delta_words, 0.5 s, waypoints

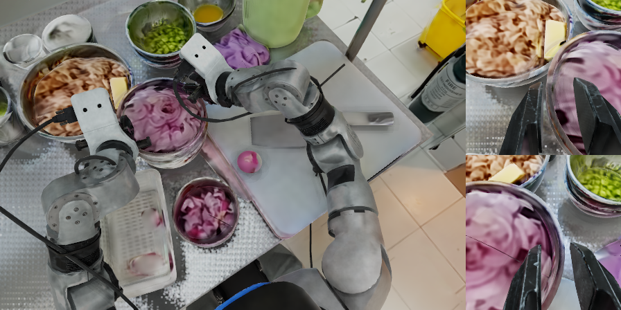R -83 475 335, -69 56 46, 56 0 83, 20. L -202 458 241, -27 56 78, 94 -1 33, 21. Camera 618, 0 93 37, 100 0 0

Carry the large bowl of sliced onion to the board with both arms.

R left 8 down 30 away 14 tipaway 0 close 1 L left 12 down 36 away 14 tipaway 0 close 1
